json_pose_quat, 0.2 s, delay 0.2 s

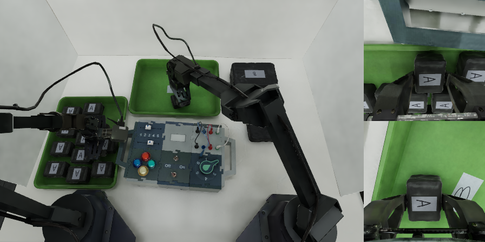R 450 31 29, -2 -1 -100, 94 33 -2, 53. L 247 299 40, 3 0 -100, -100 -1 -3, 53. Camera -3 0 746, 44 3 -90, 1 -100 -2
{"right": {"position": [0.450, 0.031, 0.029], "rotation": [0.005, -0.578, -0.816, 0.010], "gripper": 0.053}, "left": {"position": [0.247, 0.299, 0.040], "rotation": [0.012, -0.709, 0.705, -0.010], "gripper": 0.053}}

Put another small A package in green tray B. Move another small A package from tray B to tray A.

{"right": {"position": [0.449, 0.039, 0.033], "rotation": [0.001, -0.574, -0.819, 0.006], "gripper": 0.035}, "left": {"position": [0.240, 0.299, 0.032], "rotation": [0.002, -0.709, 0.705, -0.001], "gripper": 0.035}}
